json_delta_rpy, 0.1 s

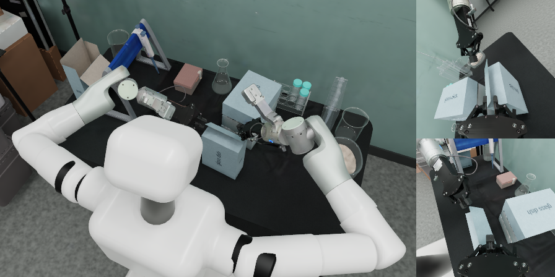R 424 -37 266, 30 70 -64, 92 -39 1, 0. L 407 90 240, 20 -88 -44, -79 12 -60, 13. Camera -250 -233 1255, 50 23 -83, 42 -91 0

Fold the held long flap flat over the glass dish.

{"right": {"position": {"x": 7.3, "y": 3.9, "z": -5.5}}, "left": {"position": {"x": -0.6, "y": 12.3, "z": 6.3}, "grip": 0.22}}
